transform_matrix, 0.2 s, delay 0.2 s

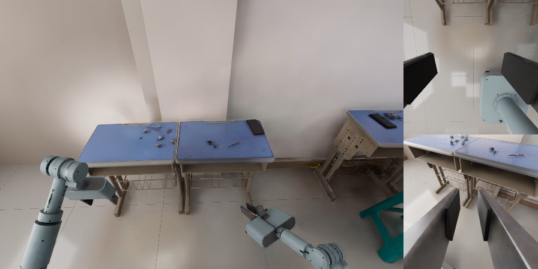R 470 -176 116, 74 45 -51, 51 -86 -2, 23. L 458 387 198, 24 1 -97, 3 -100 0, 88. Base. Camera 72 1 872, 75 1 -66, 0 -100 -1
right matrix: 0.442 0.512 0.737 0.470 0.246 -0.859 0.449 -0.176 0.863 -0.017 -0.506 0.116; gripper: 0.023
left matrix: 0.970 0.034 0.239 0.458 0.033 -0.999 0.009 0.387 0.240 -0.001 -0.971 0.198; gripper: 0.088
base: 0.000 0.000 0.000

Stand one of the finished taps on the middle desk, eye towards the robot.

right matrix: 0.443 0.511 0.737 0.470 0.244 -0.859 0.449 -0.176 0.863 -0.019 -0.505 0.116; gripper: 0.022
left matrix: 0.970 0.034 0.239 0.458 0.033 -0.999 0.009 0.387 0.239 -0.001 -0.971 0.198
base: 0.019 -0.004 0.000
